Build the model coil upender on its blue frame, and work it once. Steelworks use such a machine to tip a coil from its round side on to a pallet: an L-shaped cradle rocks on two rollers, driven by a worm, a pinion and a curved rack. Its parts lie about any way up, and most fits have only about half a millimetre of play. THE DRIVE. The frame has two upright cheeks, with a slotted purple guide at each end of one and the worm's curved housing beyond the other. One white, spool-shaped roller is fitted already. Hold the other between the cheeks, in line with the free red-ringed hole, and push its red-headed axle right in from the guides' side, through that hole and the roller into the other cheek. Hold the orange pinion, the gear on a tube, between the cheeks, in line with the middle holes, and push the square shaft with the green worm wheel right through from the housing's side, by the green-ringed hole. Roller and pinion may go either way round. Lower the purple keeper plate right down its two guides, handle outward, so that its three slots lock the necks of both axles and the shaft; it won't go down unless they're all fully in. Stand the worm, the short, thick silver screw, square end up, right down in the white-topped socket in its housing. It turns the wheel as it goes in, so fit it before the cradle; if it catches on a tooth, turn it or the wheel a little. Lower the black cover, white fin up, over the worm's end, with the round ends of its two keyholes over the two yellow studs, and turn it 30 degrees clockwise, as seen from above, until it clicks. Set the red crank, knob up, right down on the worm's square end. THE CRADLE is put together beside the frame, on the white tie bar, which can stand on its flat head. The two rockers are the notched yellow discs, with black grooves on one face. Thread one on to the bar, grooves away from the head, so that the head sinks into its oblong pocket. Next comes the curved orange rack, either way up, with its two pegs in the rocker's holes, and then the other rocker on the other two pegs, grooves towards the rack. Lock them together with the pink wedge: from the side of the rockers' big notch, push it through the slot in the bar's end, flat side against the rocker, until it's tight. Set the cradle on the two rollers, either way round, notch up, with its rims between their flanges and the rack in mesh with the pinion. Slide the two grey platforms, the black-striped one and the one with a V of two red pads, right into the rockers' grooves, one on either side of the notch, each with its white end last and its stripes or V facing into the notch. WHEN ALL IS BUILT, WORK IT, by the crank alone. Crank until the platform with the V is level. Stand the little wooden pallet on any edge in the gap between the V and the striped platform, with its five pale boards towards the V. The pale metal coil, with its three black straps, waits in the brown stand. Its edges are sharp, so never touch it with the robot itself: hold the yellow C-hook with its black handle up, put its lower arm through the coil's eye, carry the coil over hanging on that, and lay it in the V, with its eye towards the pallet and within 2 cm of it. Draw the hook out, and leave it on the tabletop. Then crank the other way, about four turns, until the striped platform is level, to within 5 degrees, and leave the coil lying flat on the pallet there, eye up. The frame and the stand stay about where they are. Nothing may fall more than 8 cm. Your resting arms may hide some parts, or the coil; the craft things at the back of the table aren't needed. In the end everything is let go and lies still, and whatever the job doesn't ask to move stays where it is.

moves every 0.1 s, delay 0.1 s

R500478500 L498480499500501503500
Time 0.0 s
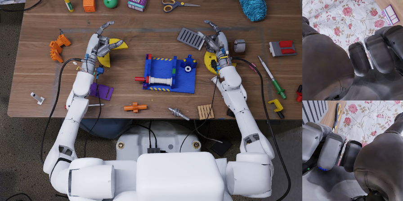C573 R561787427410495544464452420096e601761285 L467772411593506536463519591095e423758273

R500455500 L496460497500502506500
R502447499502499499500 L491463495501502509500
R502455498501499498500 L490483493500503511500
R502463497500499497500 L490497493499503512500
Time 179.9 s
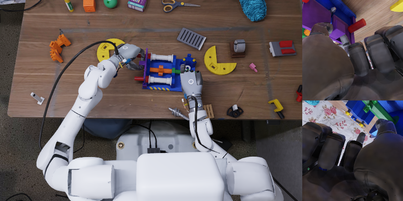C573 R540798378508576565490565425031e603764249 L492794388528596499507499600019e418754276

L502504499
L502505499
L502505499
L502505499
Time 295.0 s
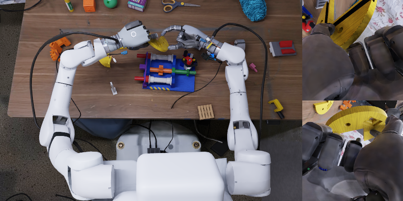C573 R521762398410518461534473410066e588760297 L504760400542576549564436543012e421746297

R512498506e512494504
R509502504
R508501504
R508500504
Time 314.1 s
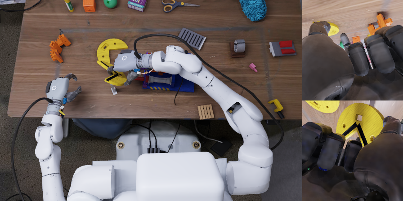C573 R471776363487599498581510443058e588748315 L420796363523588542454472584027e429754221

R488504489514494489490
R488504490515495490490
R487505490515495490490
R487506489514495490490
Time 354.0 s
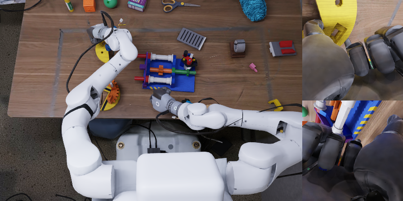C573 R519805352526571565592500462072e626731300 L445806420483596479420499560053e445735322

L500498502
L500498502
L500498502
L500498502
L501498501
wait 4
R488496491497499503500
R476493483495498505500
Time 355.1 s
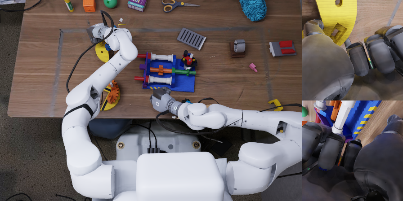C573 R519805352526571565592500462072e626731300 L445806420483596479420499560053e445735322

R468490480495497507500
R468494480495498507500 L500494495500506500490
R468497479494498507500 L501488490500511500490
R468499478493498507500 L501486487500513500490e463505482
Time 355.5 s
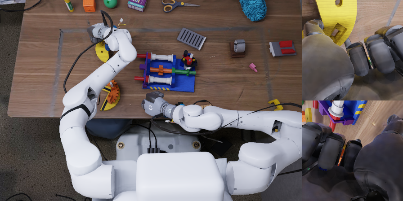C573 R508803343518579559593506464072e623735302 L446803419482596481423499564053e440735321

R468501479494498507500 L503489486499514500490e467506481
R468503479494498507500 L503491485499513499490
R469505477493498507500 L501490486500512499490
R469505477493498506500 L502490487500513499490
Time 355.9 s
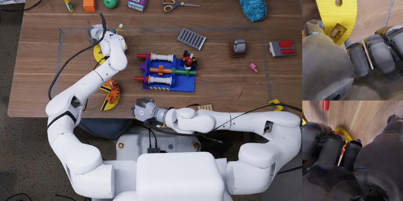C573 R495803335509585552593512466072e617740303 L447798414478596484437499578053e427735314

R469506477494498506500 L502490488500513500490
R469506477494498507500e484518494 L501490487500513500490
R470508476493498507500 L501491487500513500490
R469508477493498507500 L500492488501513500490
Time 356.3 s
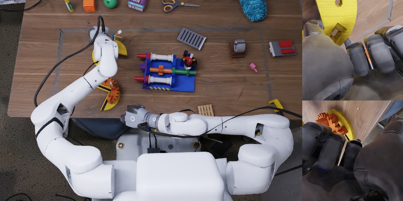C573 R484805327500590544593517467072e611746302 L448794409476596488453499588053e416733306

R470509479494498506500 L501493488501513500490
R471513478494498506500 L501493487500513500490
R471515477494498506500 L501493487500512500490
R472516478494498505500 L500493488500512500490
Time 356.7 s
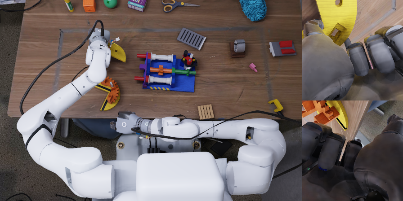C573 R473808320491592538592522467072e606752300 L449792405474596492468499595053e409730300

R483510486496498503500 L501494486500515500490
R495504493 L501492484501518500490
R500501497 L500492482501519500490
R499501497 L500493482500519500490
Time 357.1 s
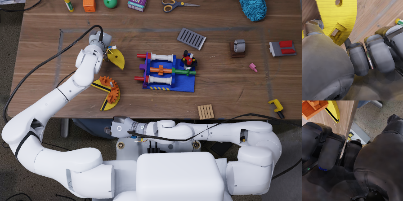C573 R467812315486593533591525468072e601755298 L451789398474596499494499600053e400723291

R499501497 L500494482500519500490
R500501497 L500493483500518500490
R499500497 L499494482500518500490
R499500497 L500494483501519500490
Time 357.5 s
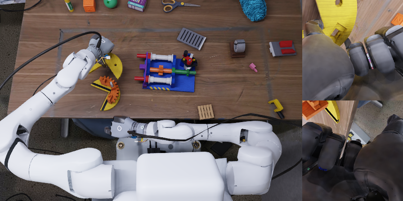C573 R467812315486593533591525468072e601755298 L452787390475597506522499598053e394714284

R499500497 L498494484501518501490
R499500497 L499494484500518500490e496493491
R499500497 L500494485500518500490e498497494
R499500497 L499497484500518500490
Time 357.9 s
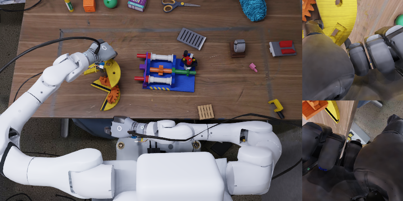C573 R467812315486594533591525468072e601755298 L454785383478597514548499588053e392709280

L499498483500518500490
L499498485500518500490
L500499486501518500490
L502500485501518499490
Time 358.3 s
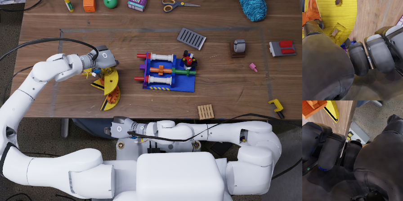C573 R467812314486594532591525468072e601755298 L455785376481597518568499573053e392707280

L503503485500517499490e504513507
L502503488499514499490e505515508
L503502491500511499490
L501502493500509499490
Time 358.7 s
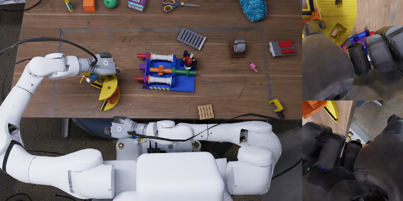C573 R467812314486594532591525468072e601755298 L456786370487597523584499554053e393711282

L502501494500507499490
L502501496500506499490
L502502495500506499490e504509504
L502502495500506499490e504509504
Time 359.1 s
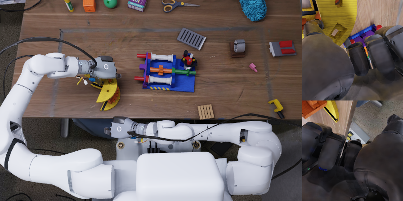C573 R467812314486594532591525468072e601755298 L456788367490596524590499543053e394713285

L502502495500506499490
L501500497500503499490
L501498500
L501498501
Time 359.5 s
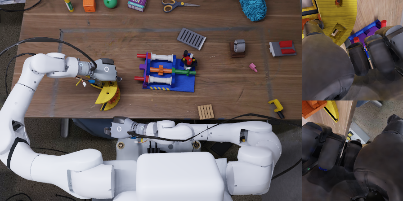C573 R467812314486594532591525468072e601755298 L457789365492596525593499537053e395715286

hold
hold
hold
L501498500499499499490
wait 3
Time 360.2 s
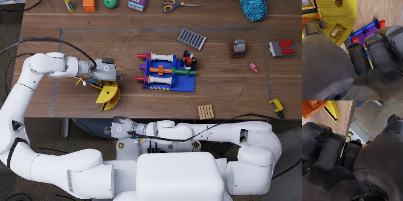C573 R467812314486594532591525468072e601755298 L457788365492597524592498538053e395715286

hold
L500502500
L500505500
L500506499
L500507499
L500507499
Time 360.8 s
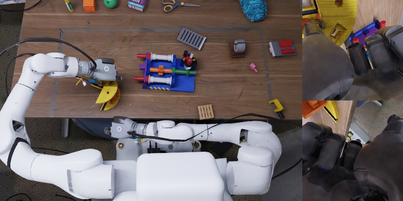C573 R467812314486594532591525468072e601755298 L457790365492597525593498538053e395716286

L501507499500500500490
L501508498
L501509498
L500509498
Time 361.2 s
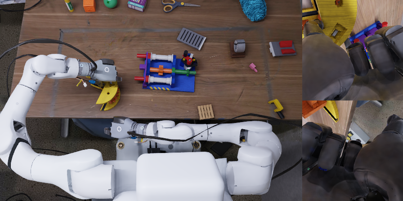C573 R467812314486594532591525468072e601755298 L457792365492597525593498538053e396717286

L500508499
L500506499
L501503499
hold
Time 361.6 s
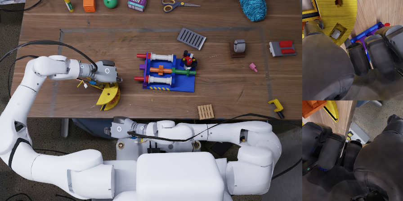C573 R467812314486594532591525468072e601755298 L457794365492597525593498538053e396718286

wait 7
L500502500
L500503500
L500504500
L500503500
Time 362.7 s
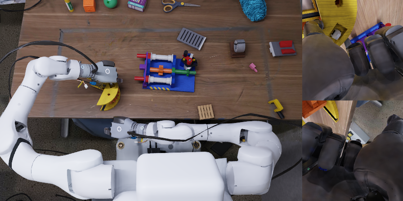C573 R467812314486594532591525468072e601755298 L457795365492597525593498538053e396718286

L500503500
L500504500
L500504500
L500504499
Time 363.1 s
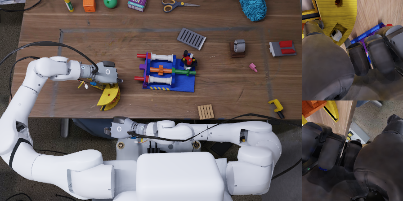C573 R467812314486594532591525468072e601755298 L457797365492597525593498538053e396719286

L500504499
L500505499
L500503500
hold
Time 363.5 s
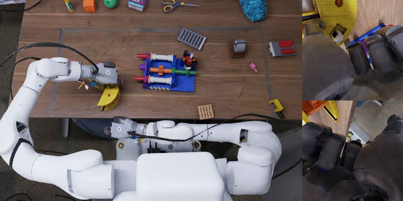C573 R467812314486594532591525468072e601755298 L457798365492597525593498538053e396719286

hold
hold
L500501500500500501514
L500501500500500501505
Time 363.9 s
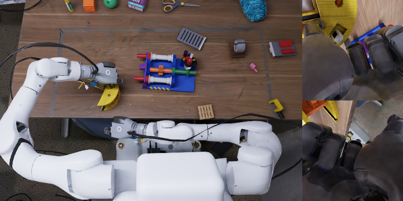C573 R467812314486594532591525468072e601755298 L457798365492597525592498538053e396719286

hold
hold
hold
hold
L499501499500500500514
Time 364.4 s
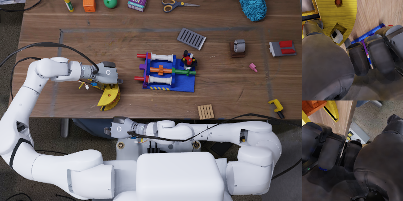C573 R467812314486594532591525468072e601755298 L457798365492597525592498538054e396719286

L499501499500500500514
L500500499500500500506
hold
hold
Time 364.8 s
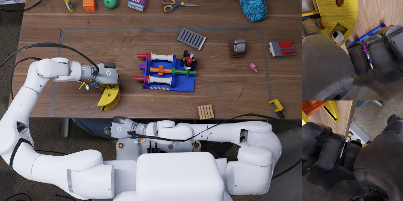C573 R467812314486594532591525468072e601755298 L457798365491597525593499538065e396719286

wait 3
L500492501
L500484501
L499469502
L499459503
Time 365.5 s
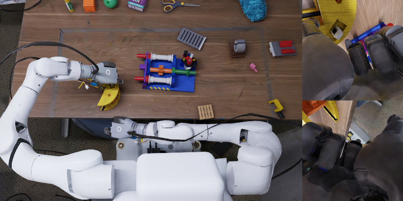C573 R467812314486594532591525468072e601755298 L458794364492597524592499538065e396718285

L499472504
L498490504
hold
hold
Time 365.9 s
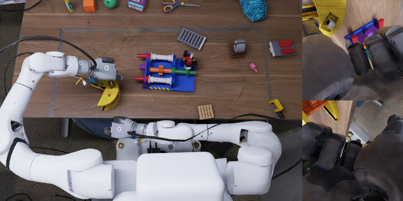C573 R467812314486594532591525468072e602755298 L457786365491597525592498538065e395714285

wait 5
R514497507499505502500
R527495513498509504500
R535496517498511505500
R522497510498507503500
R522497510498507502494
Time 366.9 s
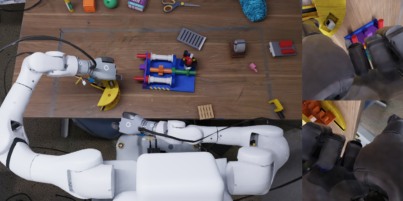C573 R474810318484594532587528459072e609753294 L457786365491597525592499538065e395714285

R528494514498509504494
R535496518498511505500
R522498511499507503500
R522498511499507502500
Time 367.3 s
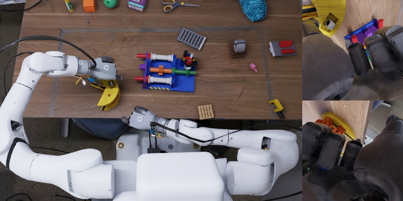C573 R484808323483594530580531448069e618748289 L457786365491597525592499538065e395714285

R528496514498510504500
R536497518498512504500
R523499510499507503500
R522499510499506503494
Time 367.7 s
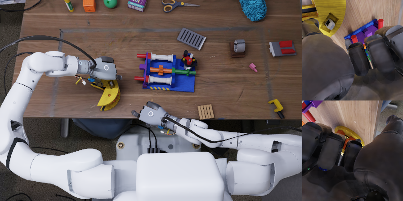C573 R494807328482594530571533438069e625744284 L457786365491597525592499538065e395714285

R529497514498509504494
R537498519498512504500
R523499511499507502500
R522499510499506502500
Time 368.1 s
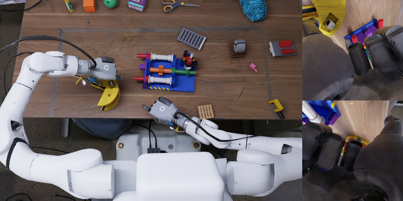C573 R506806334480594529561535429063e631738280 L457786365491597525592499538065e395714285

R528497514499509504500
R537498518499511504500
R523499510499507502500
R523499511499507502494
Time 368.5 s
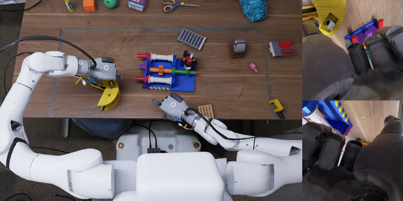C573 R516805339479593529550536421063e635732277 L457786365491597525592499538065e395714285

R528498514498509504494
R537499518499511504500e509485488
R523499511500507502500e505492490
R524501511499507501500
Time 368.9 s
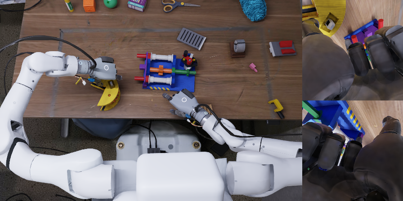C573 R524804344476593529539536416057e638728274 L457786365491597525592499538065e395714285

R530499514498509504500
R537498518499511504500
R524500512500507501500
R523500511499506501494
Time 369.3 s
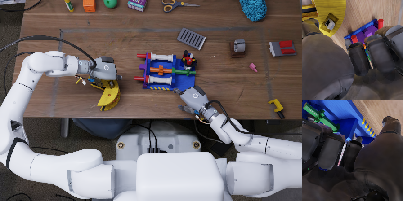C573 R535804349475592529527535410057e640723272 L457786365491597525592499538065e395714285

R529498514498509504494
R536498518499510504500
R523499511500506502500
R523499511500506501500
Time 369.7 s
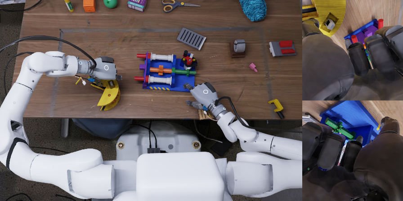C573 R546804354474592529514534407051e641719272 L457786365491597525592499538065e395714285

R529499514498509504500
R536499518498511504500
R523498512500506501500
R522497511500506502494
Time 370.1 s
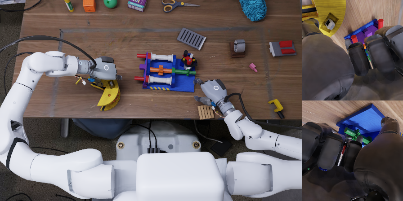C573 R555804359472591529501531405051e642716271 L457786365491597525592499538065e395714285

R529499513498509504494
R537499516499511503500
R522499509500506502500
R522499509499506502500
